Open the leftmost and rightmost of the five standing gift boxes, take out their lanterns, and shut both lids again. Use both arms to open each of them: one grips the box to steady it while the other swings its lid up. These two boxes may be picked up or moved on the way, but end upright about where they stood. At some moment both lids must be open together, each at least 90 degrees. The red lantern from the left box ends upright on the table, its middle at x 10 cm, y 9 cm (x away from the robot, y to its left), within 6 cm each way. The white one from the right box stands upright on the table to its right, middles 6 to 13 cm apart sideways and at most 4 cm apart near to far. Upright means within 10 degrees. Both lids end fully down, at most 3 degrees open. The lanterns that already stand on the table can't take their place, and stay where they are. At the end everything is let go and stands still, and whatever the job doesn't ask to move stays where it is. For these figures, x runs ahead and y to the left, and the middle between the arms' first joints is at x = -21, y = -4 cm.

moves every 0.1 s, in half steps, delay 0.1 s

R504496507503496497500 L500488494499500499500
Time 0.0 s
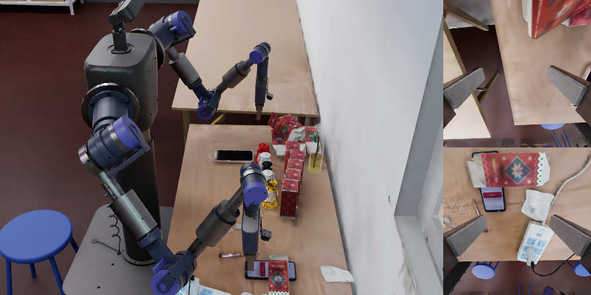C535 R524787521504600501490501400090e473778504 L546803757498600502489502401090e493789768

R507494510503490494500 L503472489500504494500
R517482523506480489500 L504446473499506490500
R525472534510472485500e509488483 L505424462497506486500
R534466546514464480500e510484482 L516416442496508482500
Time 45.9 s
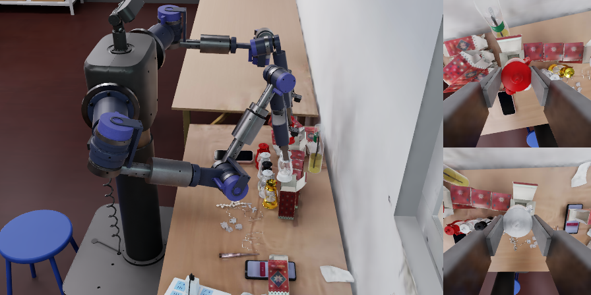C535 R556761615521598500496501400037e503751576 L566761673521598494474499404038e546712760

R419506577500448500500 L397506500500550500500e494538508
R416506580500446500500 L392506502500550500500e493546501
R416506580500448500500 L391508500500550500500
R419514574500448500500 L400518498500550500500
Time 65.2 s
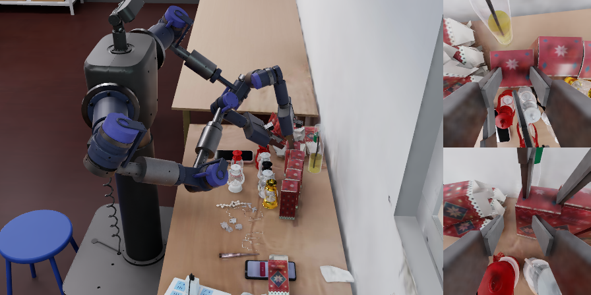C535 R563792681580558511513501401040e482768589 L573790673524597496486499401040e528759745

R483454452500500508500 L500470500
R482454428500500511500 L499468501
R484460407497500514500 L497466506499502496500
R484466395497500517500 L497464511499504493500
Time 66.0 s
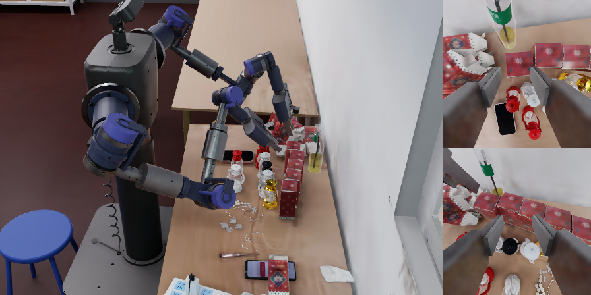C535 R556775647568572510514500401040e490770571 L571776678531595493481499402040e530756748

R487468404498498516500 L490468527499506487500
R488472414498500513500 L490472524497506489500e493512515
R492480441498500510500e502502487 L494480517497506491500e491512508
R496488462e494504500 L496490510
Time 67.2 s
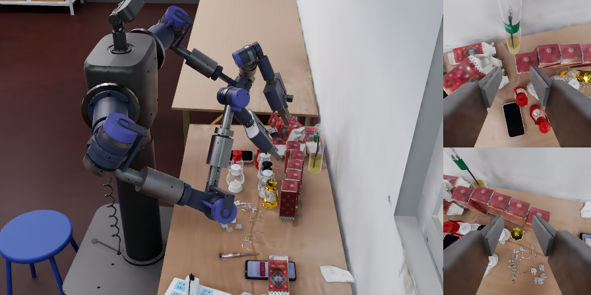C535 R552767624559580509515500401040e493770562 L568769684540591489476499403040e529758753

hold
hold
hold
hold
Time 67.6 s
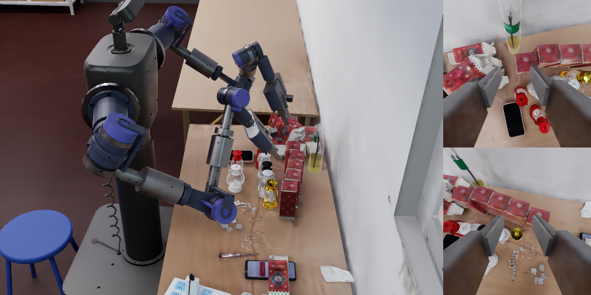C535 R552767624559580509515500401040e493770562 L568769684540591489476499403040e529758753

hold
hold
hold
hold
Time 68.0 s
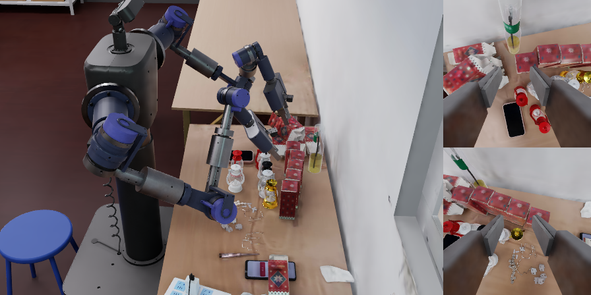C535 R552767624559580509515500401040e493770562 L568769684540591489476499403040e529758753

done
